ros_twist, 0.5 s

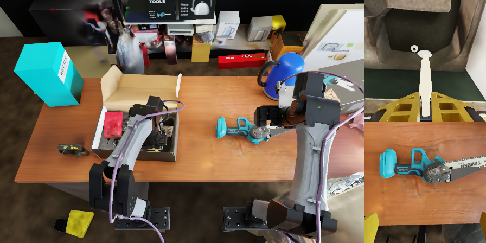R 276 -256 304, 45 1 -89, -2 -100 -2, 93. L 249 158 133, -2 -2 -100, 1 -100 2, 6. Camera -83 35 923, 49 2 -87, 0 -100 -2

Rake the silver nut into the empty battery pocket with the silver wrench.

right_twist: {linear: {x: 0.000, y: 0.000, z: 0.000}, angular: {x: 0.00, y: 0.00, z: 0.00}}
right_gripper: {position: 0.093}
left_twist: {linear: {x: 0.004, y: 0.022, z: 0.000}, angular: {x: -0.01, y: 0.01, z: -0.02}}
left_gripper: {position: 0.000}
